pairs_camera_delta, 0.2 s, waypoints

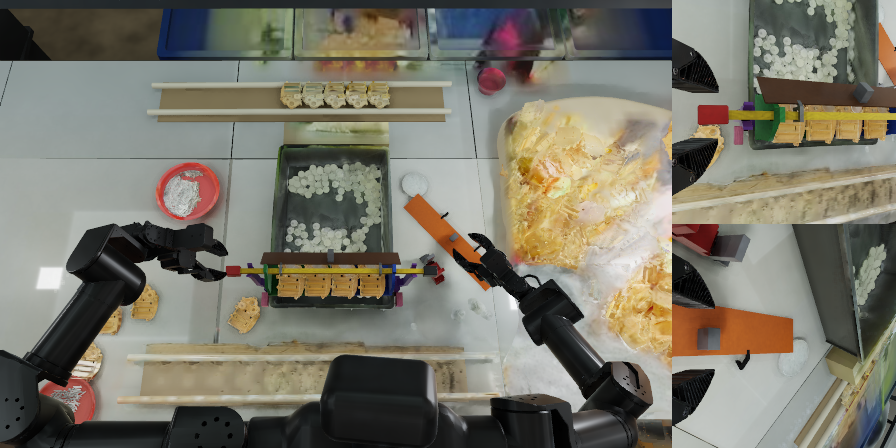R 373 61 1381, -42 -47 78, 70 -71 -5, 55. L -274 94 1123, 48 28 83, 1 94 -33, 42. Camera 1389, 0 -35 -94

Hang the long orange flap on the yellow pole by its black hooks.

R: position x=+2 y=+3 z=+7 rotation rx=+0.3 ry=+0.9 rz=+0.5 grip=+1 | L: position x=+0 y=+0 z=+0 rotation rx=+0.1 ry=+0.0 rz=+0.0 grip=+1
